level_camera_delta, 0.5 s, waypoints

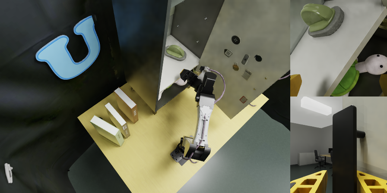R 559 743 458, -6 -47 -88, -100 -1 8, 29. L 250 903 596, -29 41 87, 77 64 -4, 93. Camera 1264, 0 89 45, 100 0 0

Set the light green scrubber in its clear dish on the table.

R500500500500500500499 L470439570525456428501
